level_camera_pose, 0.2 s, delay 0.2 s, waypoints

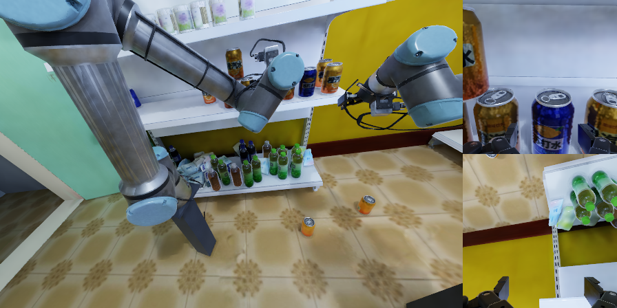R 438 306 587, 18 71 68, -97 0 25, 88. L 112 187 671, 2 33 94, 100 0 -2, 74. Camera 997, -11 61 79, 99 17 0
R609577397518571568403500525088 L528547418502533594600500498074

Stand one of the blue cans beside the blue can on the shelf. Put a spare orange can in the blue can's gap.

R610579396517571568403500524088 L529547418501533594600500498073
